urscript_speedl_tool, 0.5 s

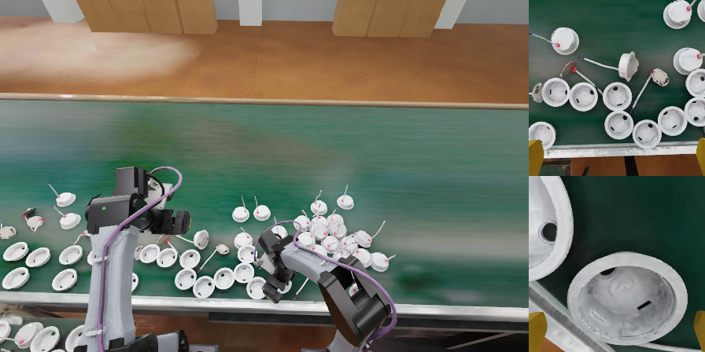R 67 867 291, 3 100 -3, 57 1 82, 93. L -272 587 361, 2 89 46, 100 0 -5, 93. Camera 902, 0 74 68, 100 -1 0

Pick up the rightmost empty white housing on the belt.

speedl(in_tool([0.000, 0.001, 0.012, 0.00, 0.00, 0.00]), a=5) # right
rq_move(0) # right
speedl(in_tool([0.000, 0.000, 0.000, 0.00, 0.00, 0.00]), a=5) # left
rq_move(0) # left
